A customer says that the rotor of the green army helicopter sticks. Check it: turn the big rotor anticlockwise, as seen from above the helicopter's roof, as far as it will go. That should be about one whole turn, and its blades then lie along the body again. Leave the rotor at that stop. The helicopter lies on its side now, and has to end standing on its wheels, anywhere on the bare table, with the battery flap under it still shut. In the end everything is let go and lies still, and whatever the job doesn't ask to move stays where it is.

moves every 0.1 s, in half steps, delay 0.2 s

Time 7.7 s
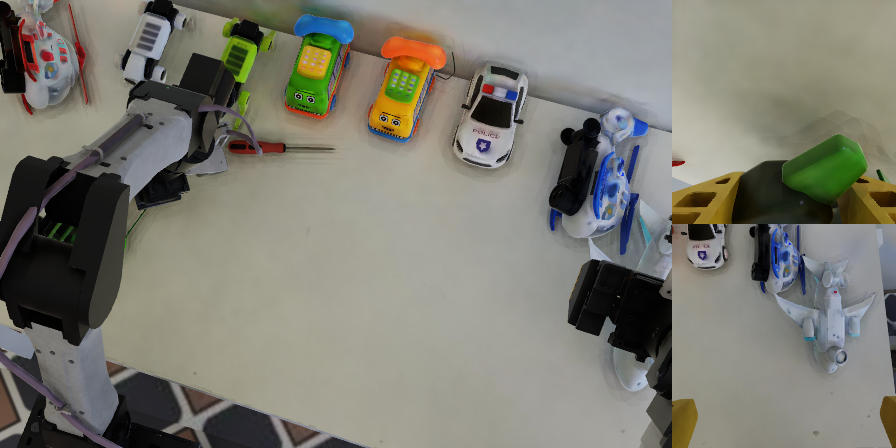C572 R570688292513588546595502469094 L431761350449585510529528409044

L500474500
L500456502
L502438508
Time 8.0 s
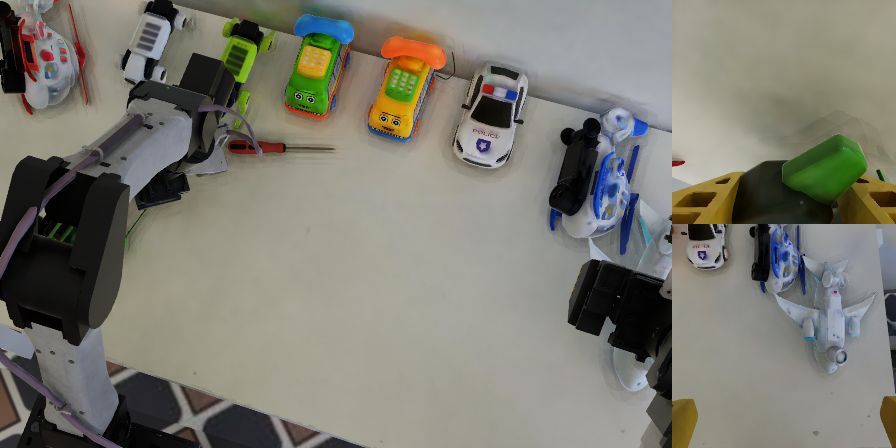C572 R570688292513588546595502469094 L431761350449585510529528408044

L504440520510500500490
L506446527516500499490
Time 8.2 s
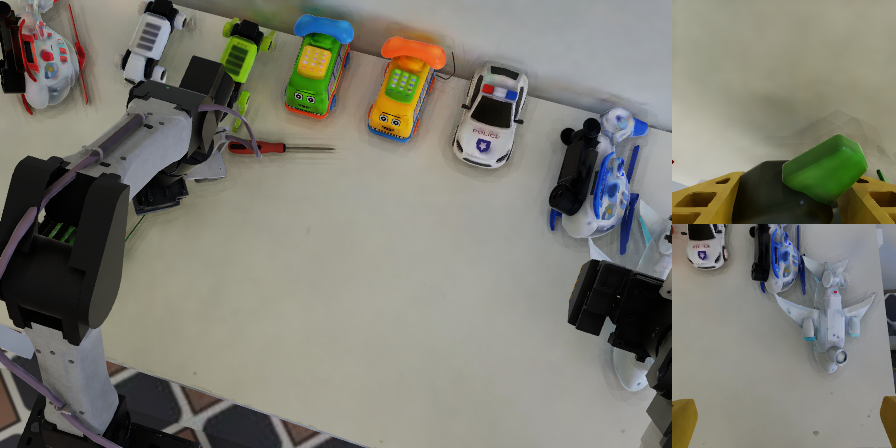C572 R570688292513588546595502469094 L431761348449586506529524407044

L503454524514500499490
L502460520512500500490
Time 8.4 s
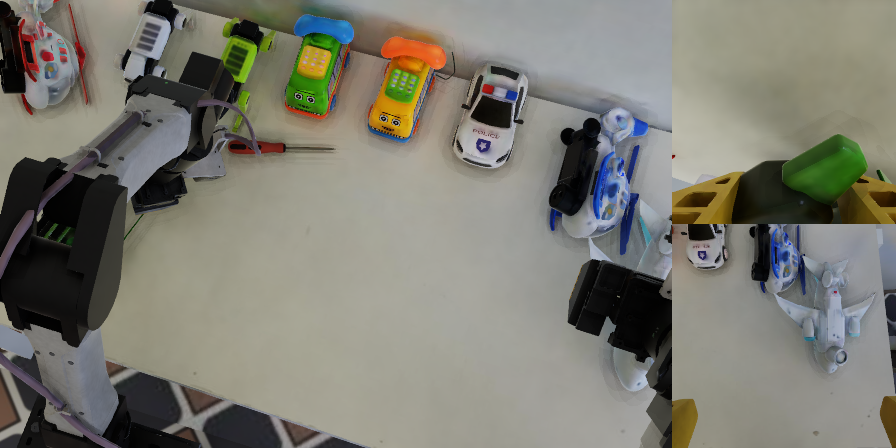C572 R570688292513588546595502469094 L431759348449586506529523407044

L502460520512500500490
L502460520512500500490
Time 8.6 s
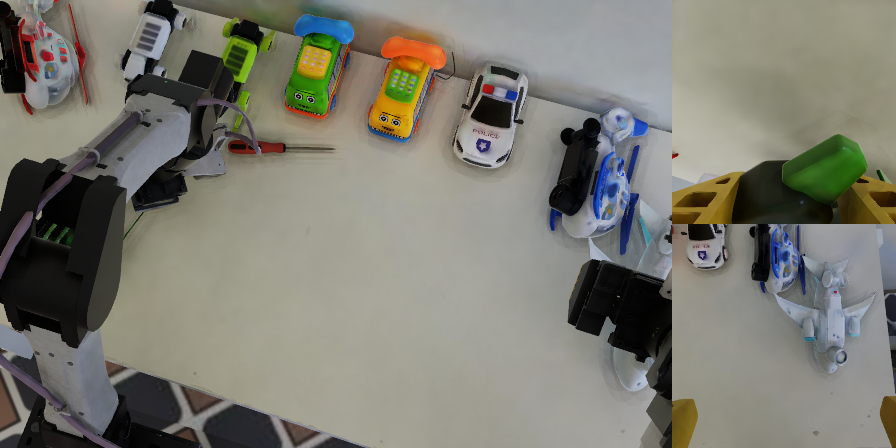C572 R570688292513588546595502469094 L431759348449586506529524407044

L502464518512500500490
L500478512508500500490
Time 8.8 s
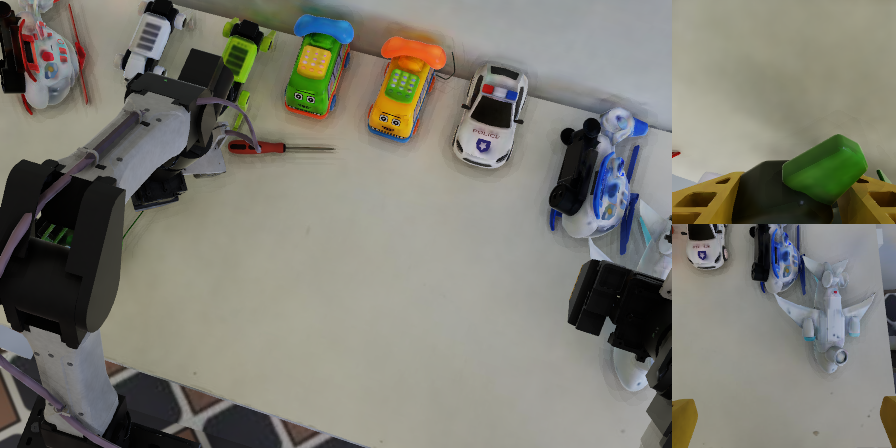C572 R570688292513588546595502469094 L431757349449586507529525408044

L497490505
hold
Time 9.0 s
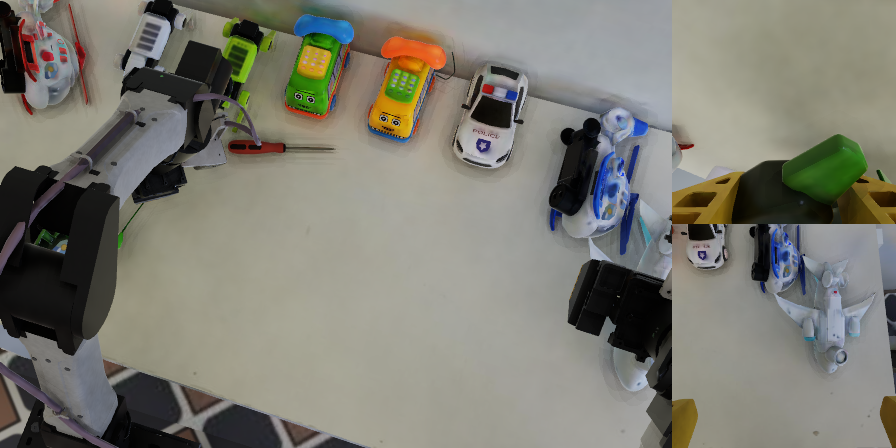C572 R570688292513588546595502469094 L432754350450586510529528409044

hold
hold
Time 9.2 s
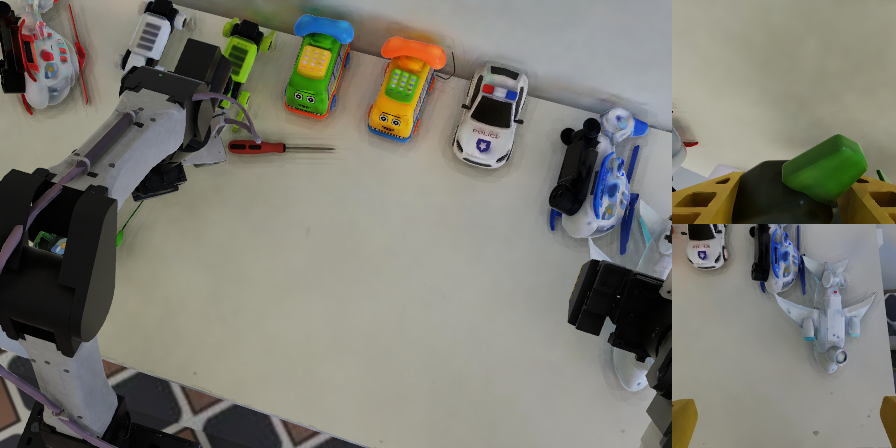C572 R570688292513588546595502469094 L432754351450586511529528409044

hold
hold
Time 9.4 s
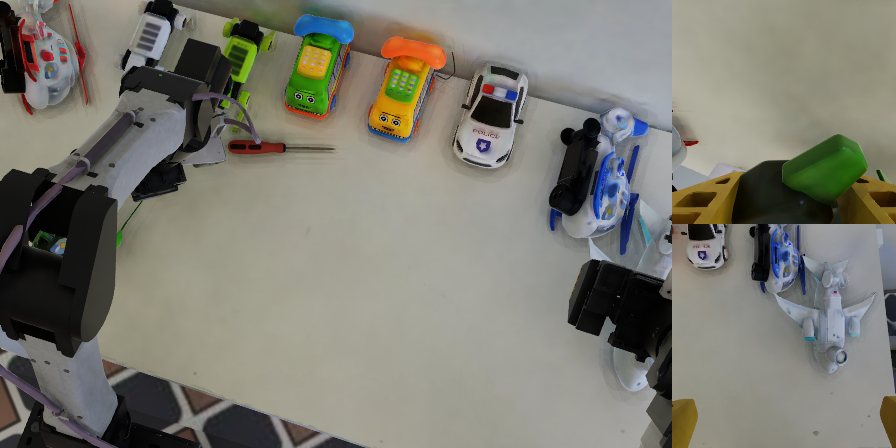C572 R570688292513588546595502469094 L431753351450586511529529409044

hold
hold
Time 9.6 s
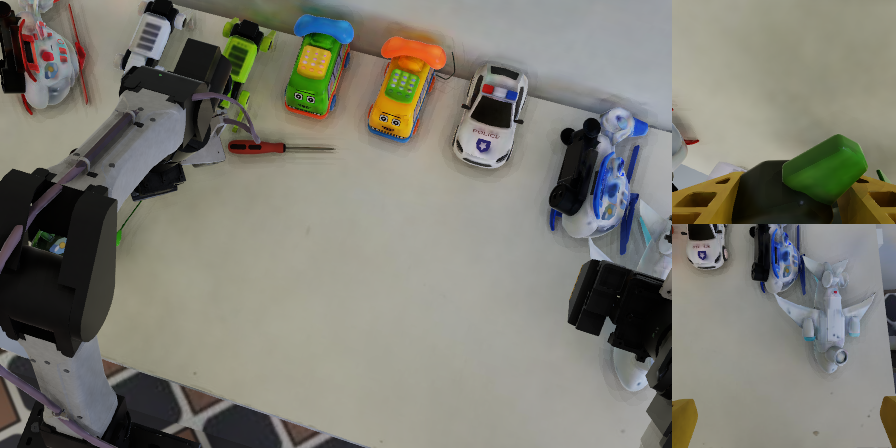C572 R570688292513588546595502469094 L431753351449586511529529409044

L520496496494492489490
L537492490485484477490
L553496491484476462490
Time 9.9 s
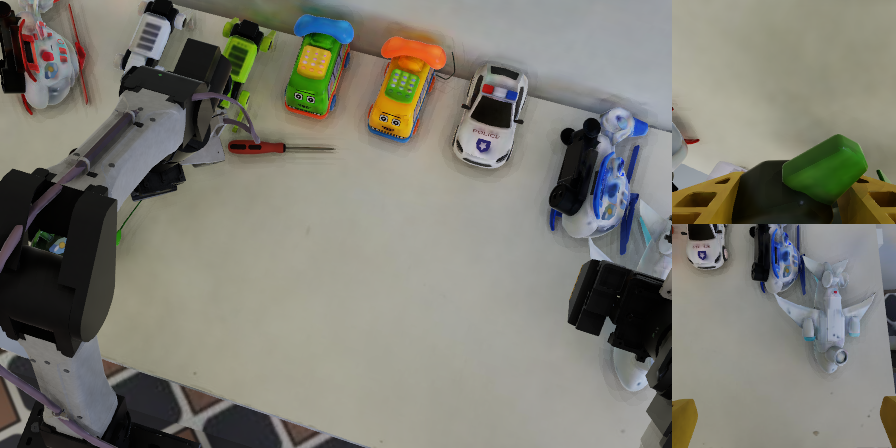C572 R570688292513588546595502469094 L431753350449585510529528409044

L565512489483472455490
L569524480477470449490
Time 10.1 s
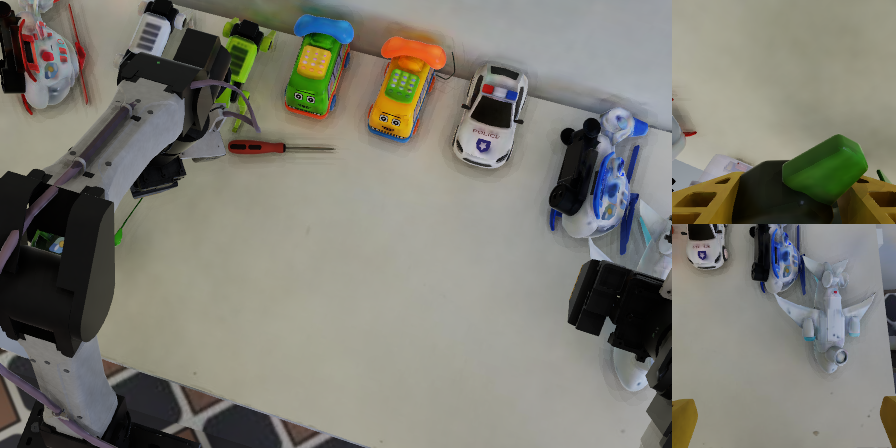C572 R570688292513588546595502469094 L433749350452588506534525409044

L575526477475470448490
L577524478477470446490
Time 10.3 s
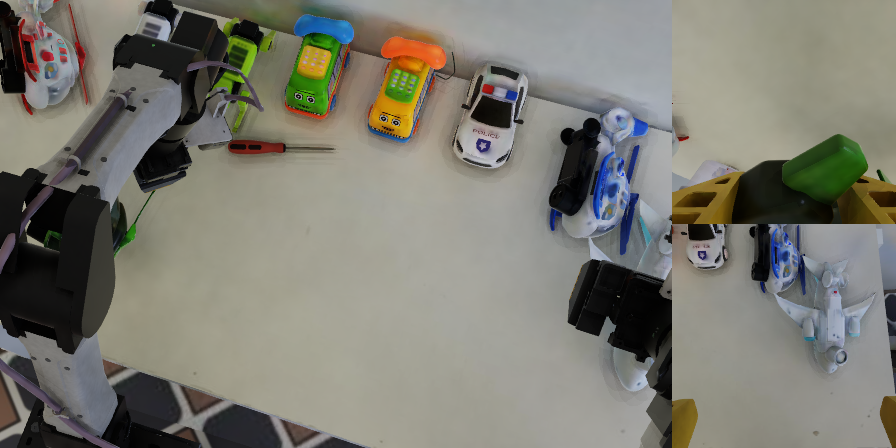C572 R570688292513588546595502469094 L436747350461592501542519411044

L581522477478472443490
L583522475478472441490
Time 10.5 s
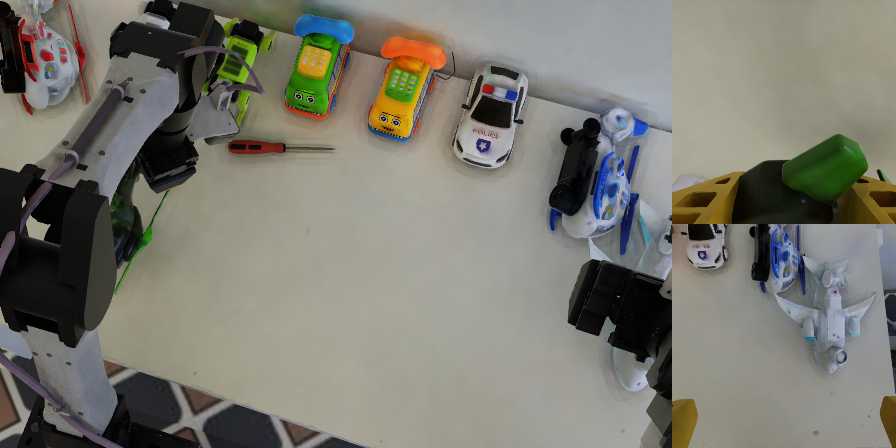C572 R570688292513588546595502469094 L440746349471596495549511414044

L585520475478472441490
L587516476477472439490
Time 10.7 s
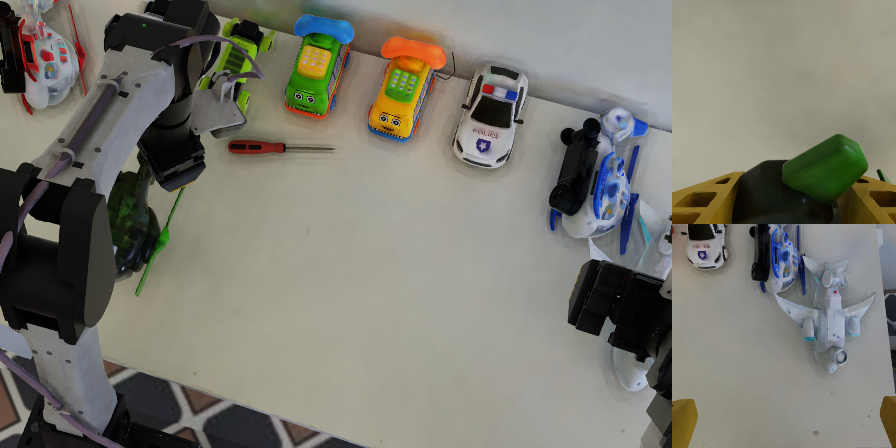C572 R570688292513588546595502469094 L444746348482598492555503417044

L589514476479472437490
L591510475481472435490
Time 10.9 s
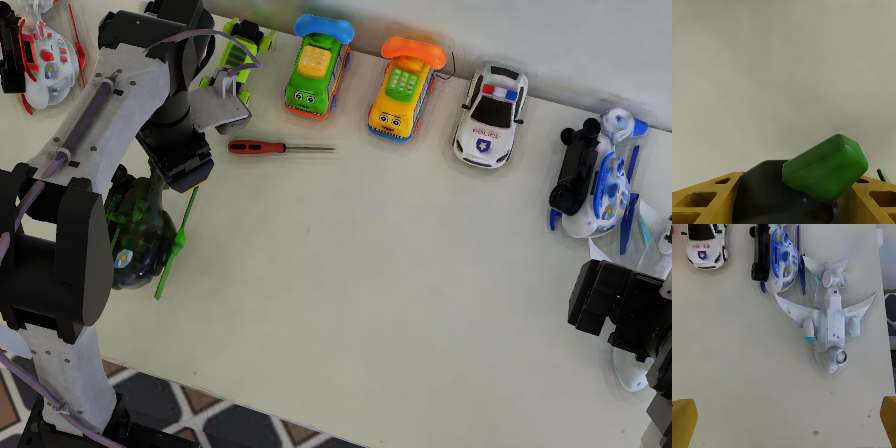C572 R570688292513588546595502469094 L448746347494599489560494420044

L593508475483472434490
L596506468482472432490
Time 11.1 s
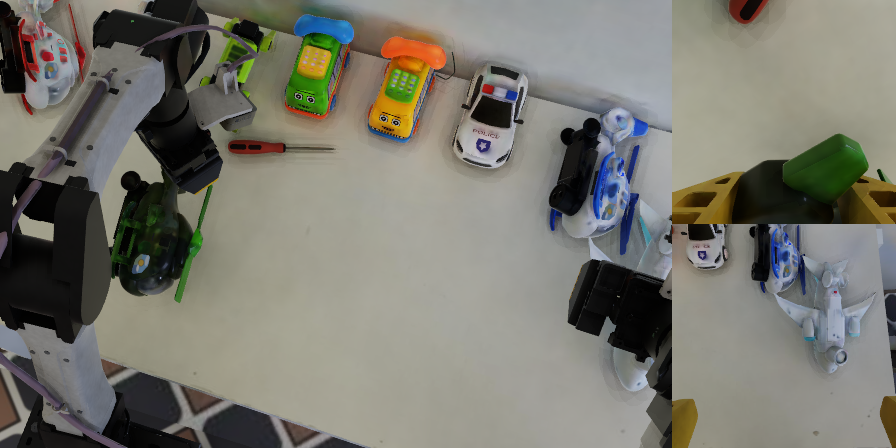C572 R570688292513588546595502469094 L453746347507599486563485424044

L595498464484474432490
L595484466488474429490
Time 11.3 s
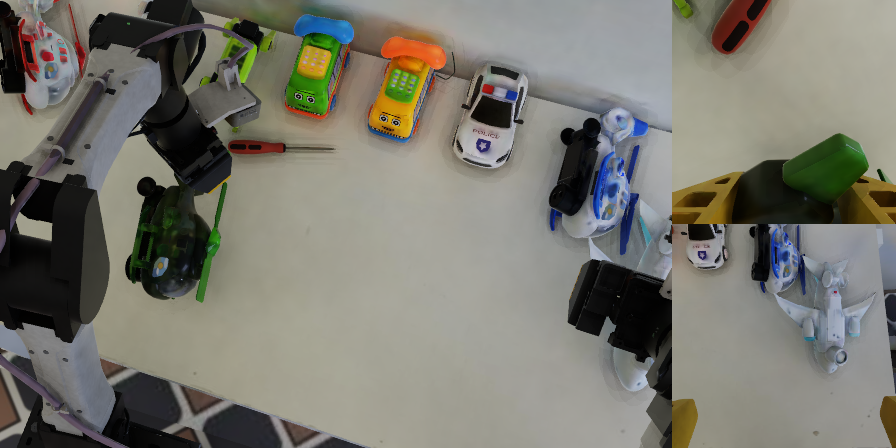C572 R570688292513588546595502469094 L457747346519597485565476428044

L595474466489474427490
L597470464487476425490
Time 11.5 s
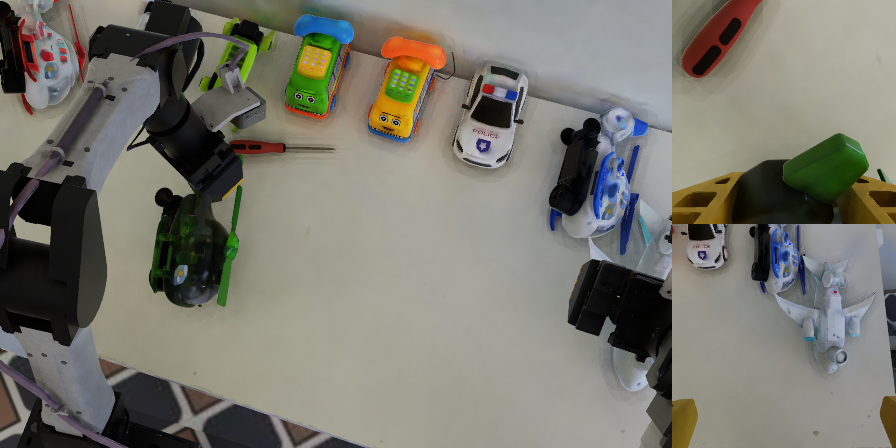C572 R570688292513588546595502469094 L462748345531594486566468432044

L596468462487476425490
L596468462484478424490
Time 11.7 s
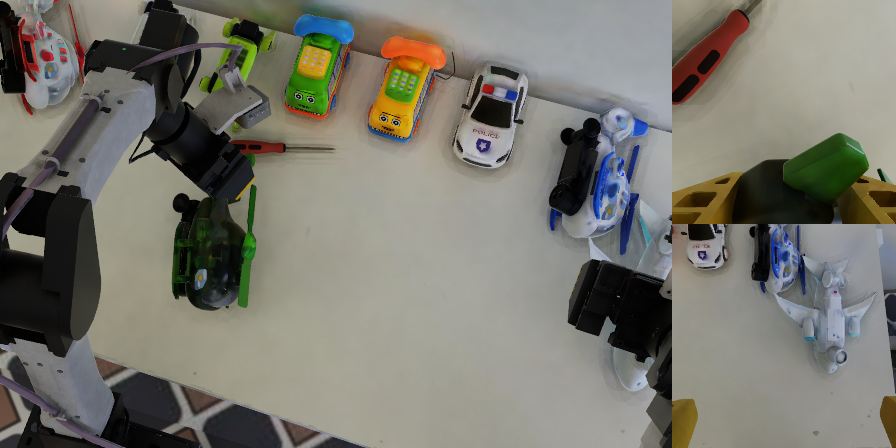C572 R570688292513588546595502469094 L466748345544589491565461434044

L596466458484482424490
L597464454482486422490
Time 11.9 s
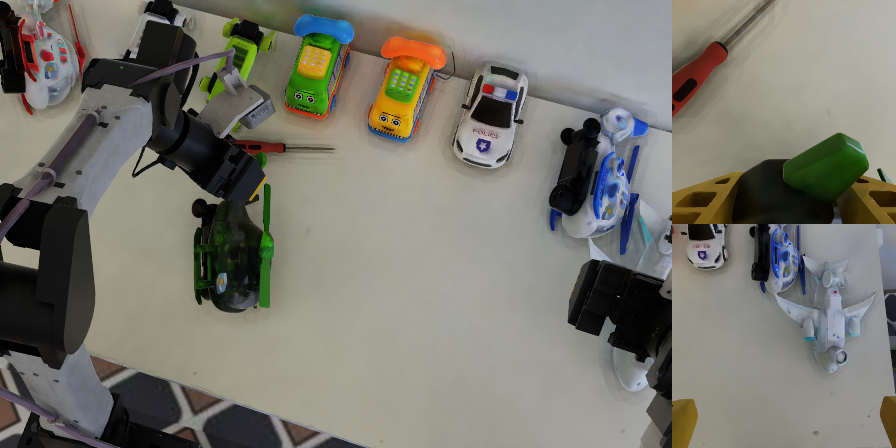C572 R570688292513588546595502469094 L471747345556583496563455436044

L596464448482490422490
L592466440479494427490
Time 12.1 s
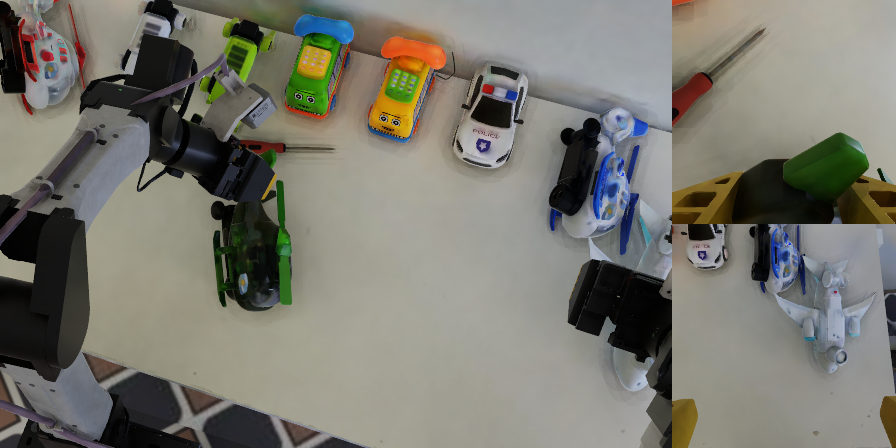C572 R570688292513588546595502469094 L476747345566575503560450438044

L583474434476500433490
L570486433472504440490
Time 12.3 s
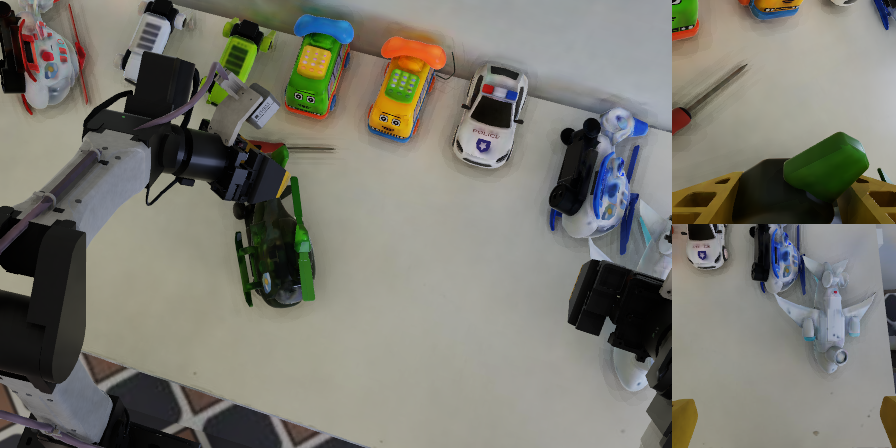C572 R570688292513588546595502469094 L481745346577563511555445437044

L564492432471508447490
L557496431470510451490
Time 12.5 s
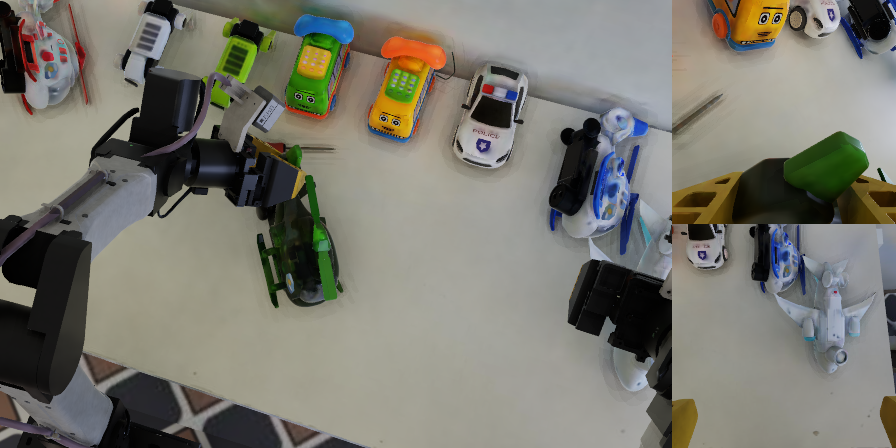C572 R570688292513588546595502469094 L486744346584552516549440437044

L553504430468514453490
L549520429463518459490
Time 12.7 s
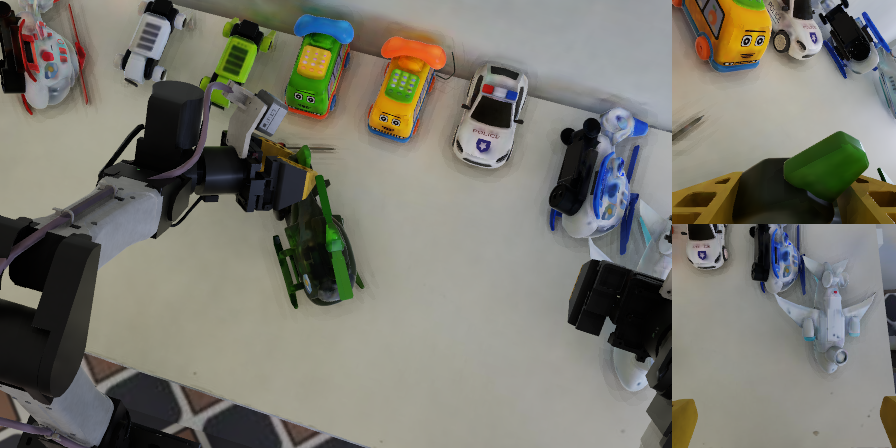C572 R570688292513588546595502469094 L490743346589542520544438435044

L544534426462520465490
L542536426465520468490
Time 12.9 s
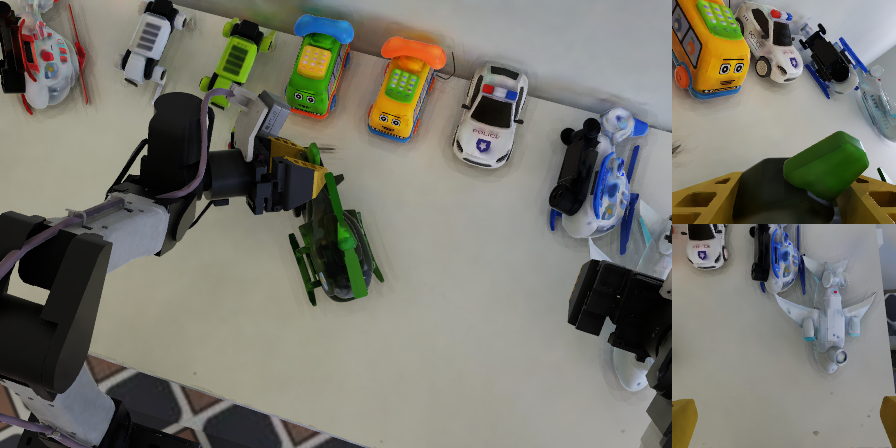C572 R570688292513588546595502469094 L493740346592531523538437433044

L541534430467520470490
L530536435465522480490
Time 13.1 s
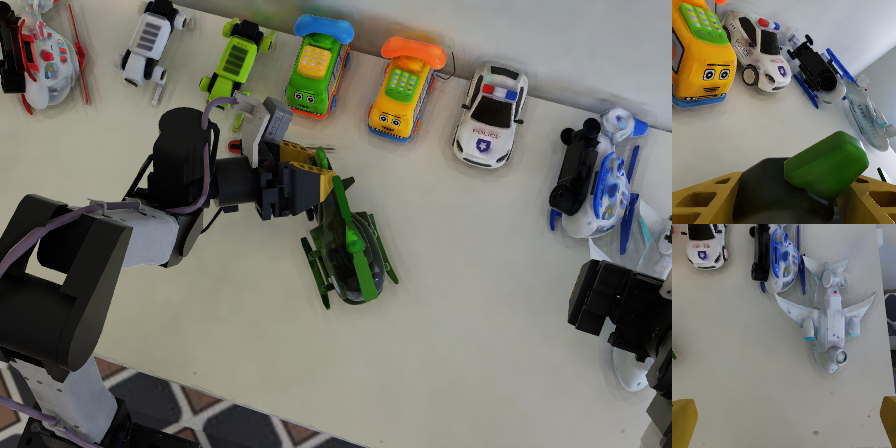C572 R570688292513588546595502469094 L496741345595522523532434432044

L518544439463522489490
L511540445472520493490
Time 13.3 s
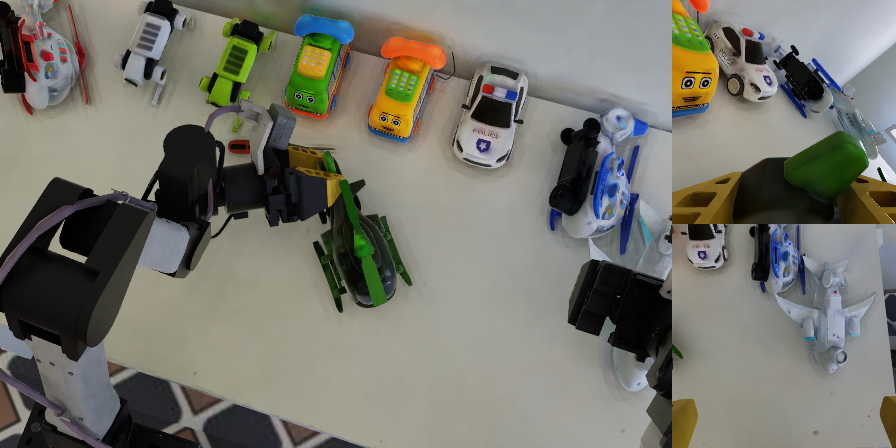C572 R570688292513588546595502469094 L499741343596515523526432432044

L512540447477520497490
L509538445479522498490
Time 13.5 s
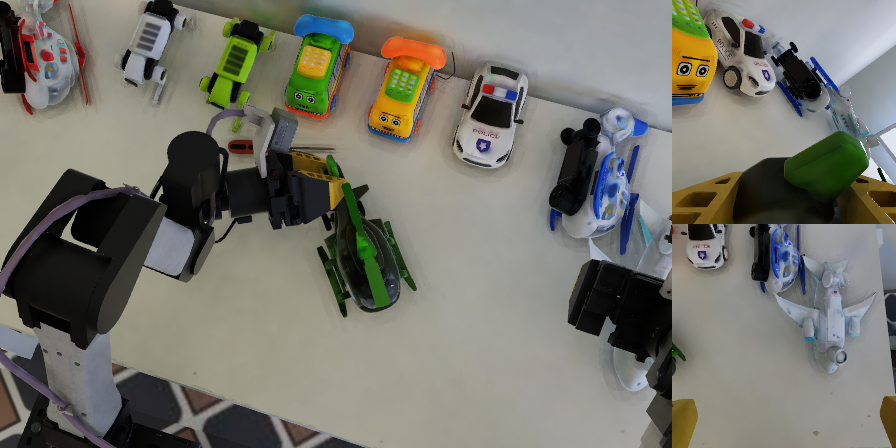C572 R570688292513588546595502469094 L499743343597514522525428435044

L509536445481522498490
L510536447483522497490
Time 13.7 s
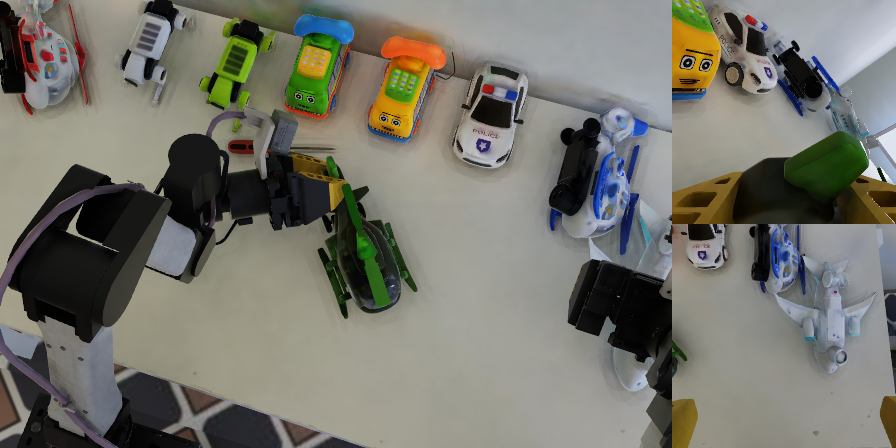C572 R570688292513588546595502469094 L500744343597514522525427437044

L510538447485522497490
L510532447485522497490
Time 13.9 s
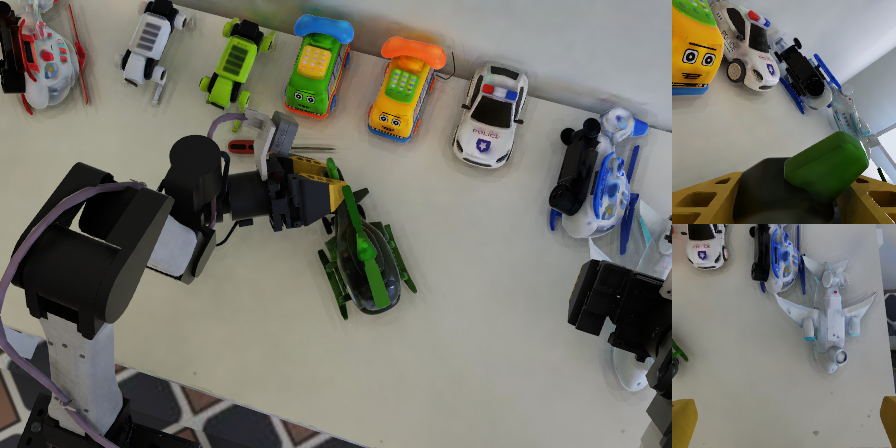C572 R570688292513588546595502469094 L500746343597514522525426437044

L510526447485522497490
L510522447485522497490
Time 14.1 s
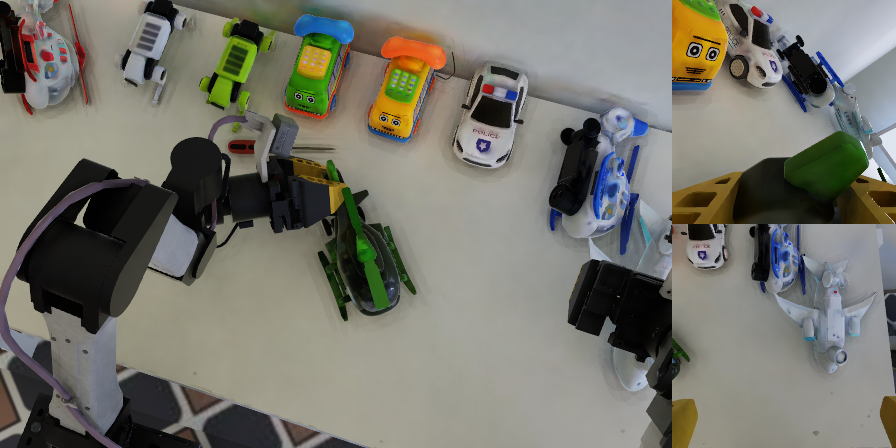C572 R570688292513588546595502469094 L499747343597514522525426438044

L510522447487522497490
L510522447487522497490
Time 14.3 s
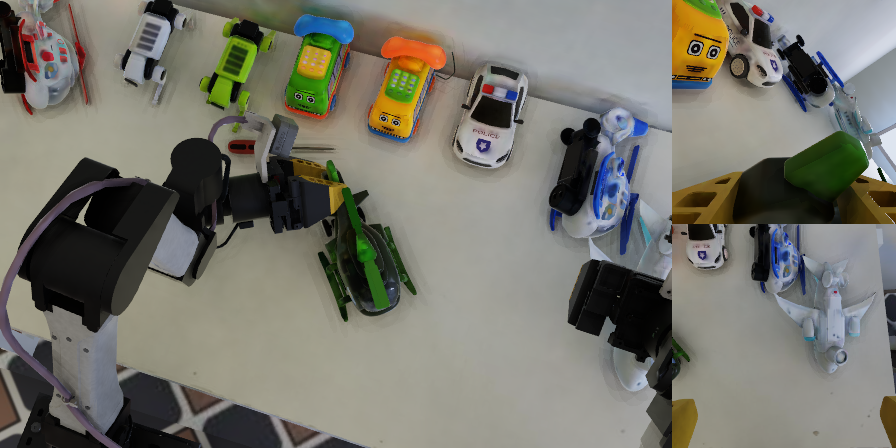C572 R570688292513588546595502469094 L499747343597514522525426438044

L510524447485522497490
L508522451485520499490
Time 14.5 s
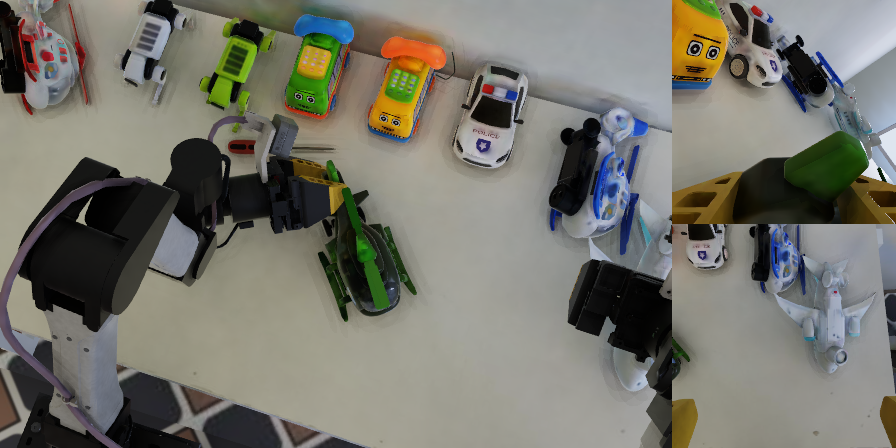C572 R570688292513588546595502469094 L500747343597513521524426438044

L506514460492516500490
L503506475498512500490
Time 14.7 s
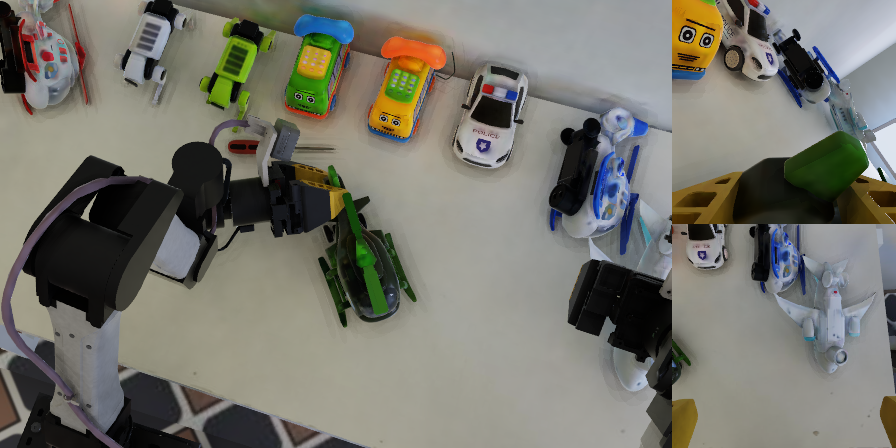C572 R570688292513588546595502469094 L500749340597514518522423440044

L501502485500508500490
L501500496
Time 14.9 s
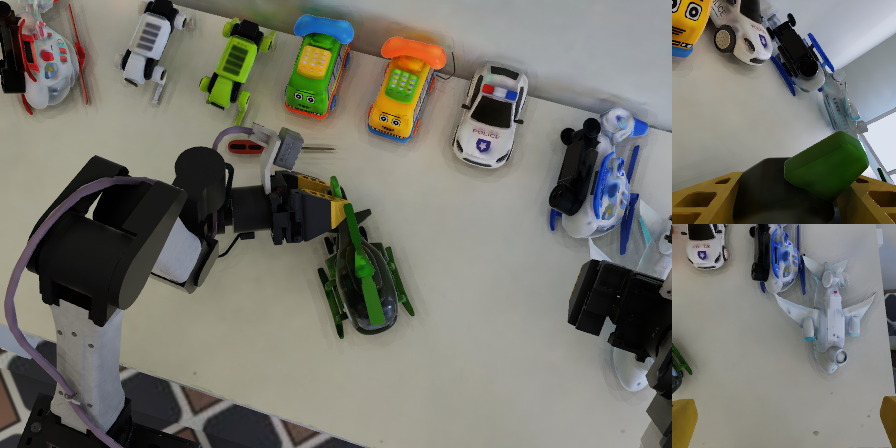C572 R570688292513588546595502469094 L501750337598514514519421441044

L500500500
hold
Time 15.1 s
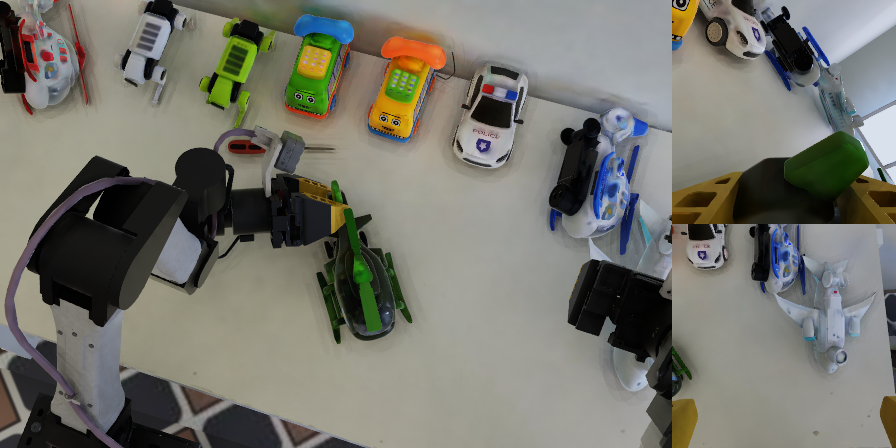C572 R570688292513588546595502469094 L501750336598513512518421441044

hold
hold
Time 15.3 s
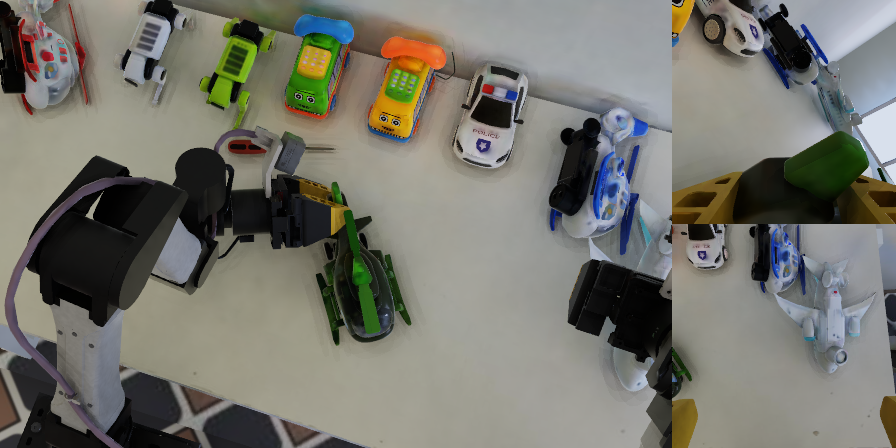C572 R570688292513588546595502469094 L501750336598513511517421441044

L498500502502498500514
L499500504502498500507
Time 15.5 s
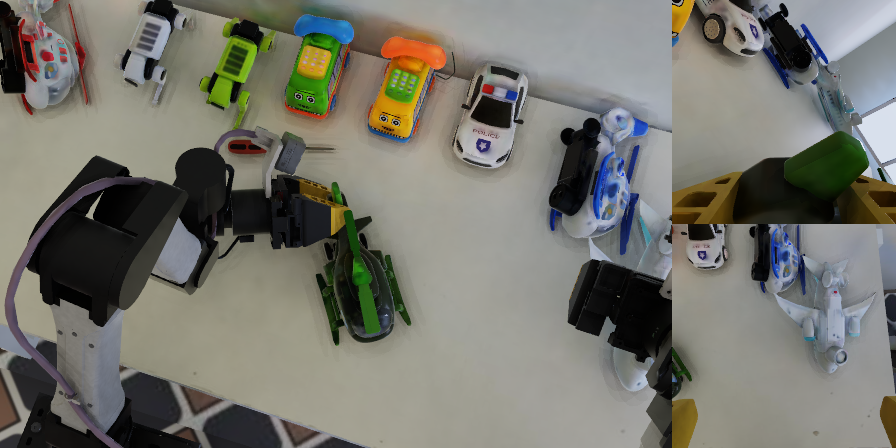C572 R570688292513588546595502469094 L501750336598513511517421441044

L498500502502498500505
L499500504
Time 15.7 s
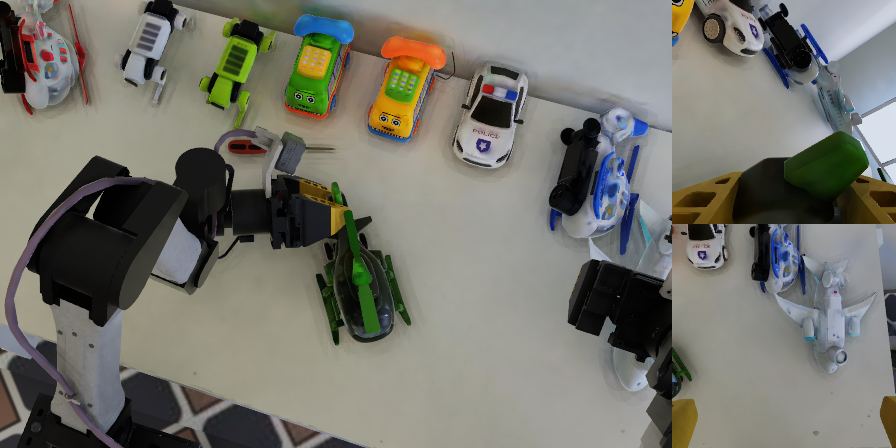C572 R570688292513588546595502469094 L501750336599513511517421441049

L499500504
hold
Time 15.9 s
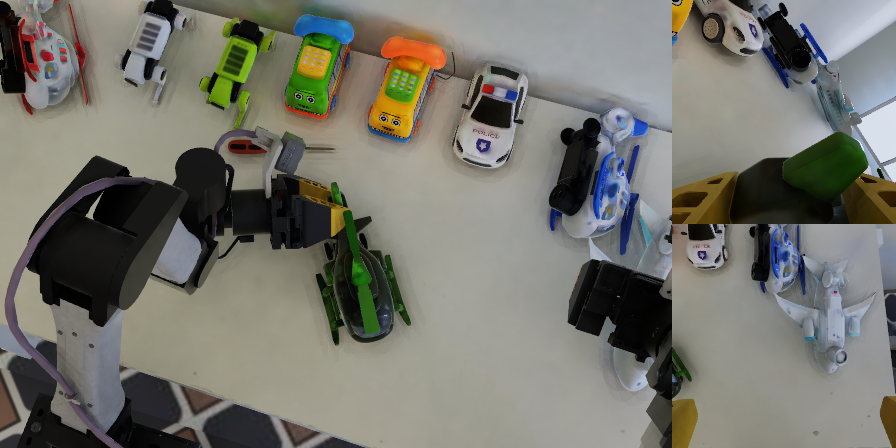C572 R570688292513588546595502469094 L501750336599513511517421441051

hold
L471492500500498500508
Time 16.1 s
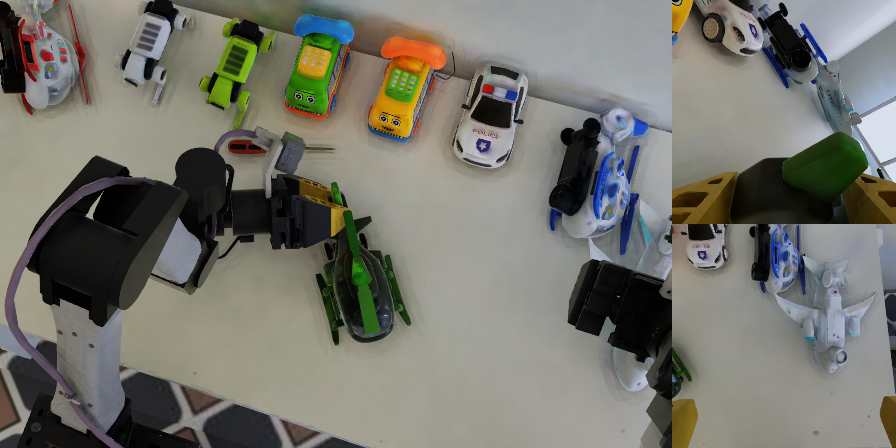C572 R570688292513588546595502469094 L501750336599513511517421441050

L444482497500498502508
L446480495
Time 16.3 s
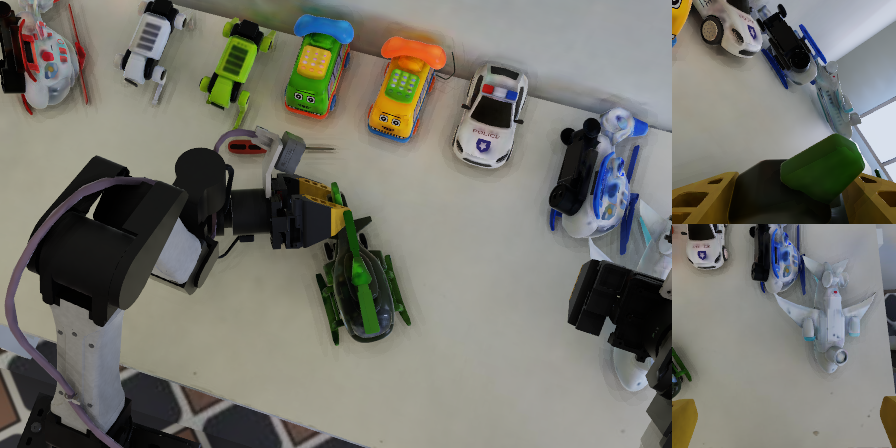C572 R570688292513588546595502469094 L501750336599513511517421440052

L463458497511504504500
L478454492514510509500
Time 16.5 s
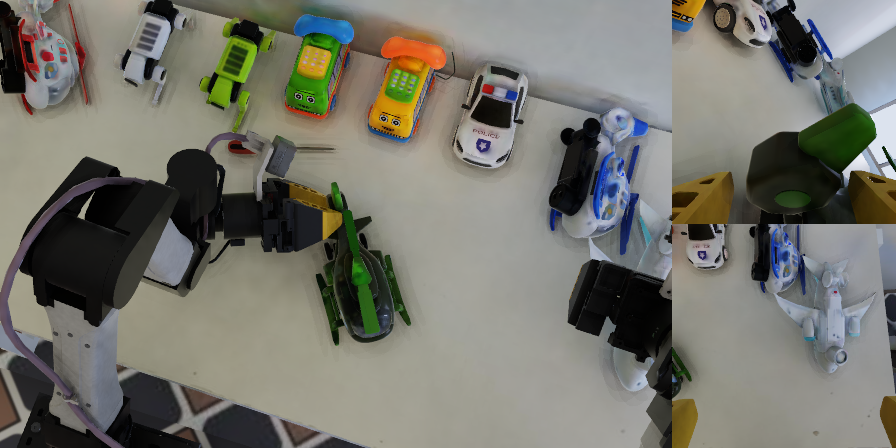C572 R570688292513588546595502469094 L496751335598516512519419444058

L482450493521514514500
L486444503532516516500
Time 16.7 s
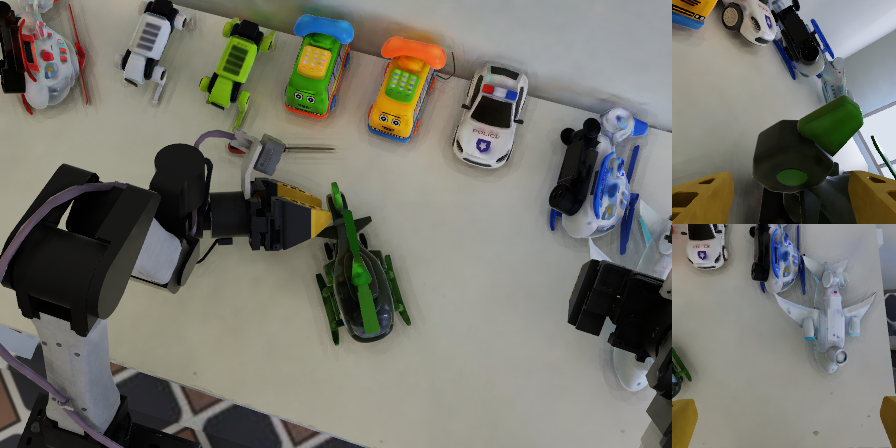C572 R570688292513588546595502469094 L494751334598519510522418448058

L492440510540518518500
L493436514544518518500
